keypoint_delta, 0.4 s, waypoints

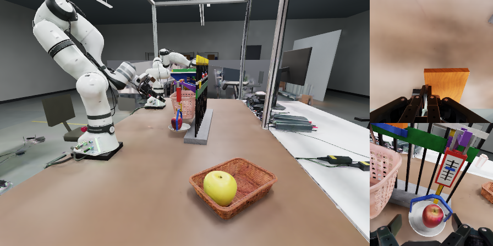R -138 223 1121, 83 53 -18, -3 -28 -96, 88. L 58 249 1926, -49 86 -18, 15 -12 -98, 6. Camera 454, 0 32 95, 100 0 0

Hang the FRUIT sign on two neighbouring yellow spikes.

R456408540525469492541384529 L439394426504476450490474432
